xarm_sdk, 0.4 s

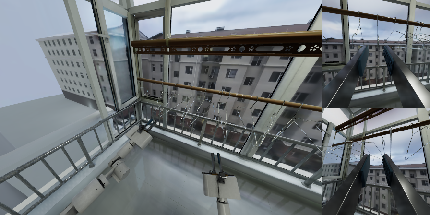R 426 -308 -34, 79 -5 61, -10 -99 4, 23. L 620 52 55, 72 -62 32, -65 -76 0, 28. Base. Camera 49 -1 470, 88 0 -47, 0 -100 0
right.set_servo_cartesian([425.7, -307.8, -34.4, 4.2, -52.4, 170.8])
right.set_gripper_position(207)
left.set_servo_cartesian([620.3, 51.6, 55.4, -0.5, -71.3, 139.8])
left.set_gripper_position(255)
base.move(0.0, 0.0, 0.0)

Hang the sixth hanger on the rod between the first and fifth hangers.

right.set_servo_cartesian([466.4, -325.4, 13.5, 2.0, -48.2, 160.3])
right.set_gripper_position(195)
left.set_servo_cartesian([587.6, 127.0, 5.7, -0.3, -69.0, 146.7])
left.set_gripper_position(257)
